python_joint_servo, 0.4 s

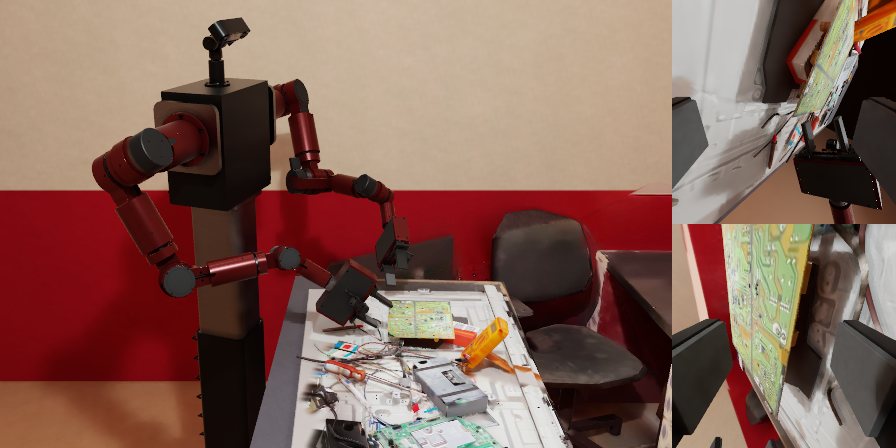R joints 119 -91 48 72 -1 -42 -66, 548 -208 93, 75 34 -57, -52 -24 -82, 55. L joints -111 -113 119 -67 -26 50 -62, 531 9 107, 35 -76 -55, 45 -38 81, 78. Camera 990 -1736 911, -32 88 -34, 94 34 0
right.servo_j([2.085, -1.594, 0.838, 1.249, -0.017, -0.738, -1.158])
right.gripper.move(0.055)
left.servo_j([-1.943, -1.967, 2.070, -1.167, -0.462, 0.865, -1.081])
left.gripper.move(0.078)

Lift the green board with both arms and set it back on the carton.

right.servo_j([2.120, -1.624, 0.835, 1.128, -0.020, -0.663, -1.150])
